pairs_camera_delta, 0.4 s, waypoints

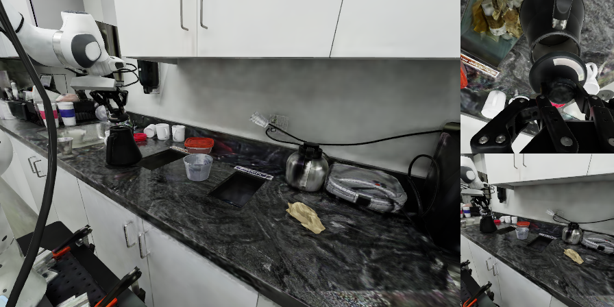R -485 -182 800, -7 69 72, -99 1 -12, 39. Camera 384, 6 -93 -36

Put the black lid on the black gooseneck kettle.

position x=+3 y=+1 z=+0 rotation rx=-0.5 ry=+0.3 rz=-0.1 grip=-39
